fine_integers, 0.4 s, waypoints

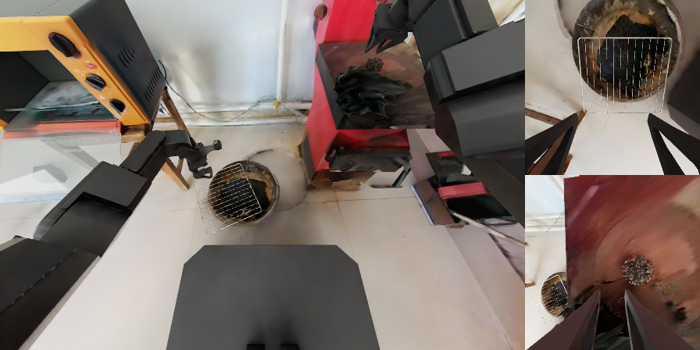R 795 -305 661, 42 2 -91, -4 -100 -4, 32. L 584 254 334, 9 -18 -98, -91 -41 -1, 90. Base. Camera 219 26 898, 50 0 -86, 0 -100 0
79476,-30485,66086,-30320,734,-6702,3179,58357,25412,33433,25373,-16438,2659,8971,0,0,0

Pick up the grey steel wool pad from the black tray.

80889,-32149,64647,-30399,963,-6729,7982,58358,25403,33438,25373,-16433,2661,8970,0,0,0
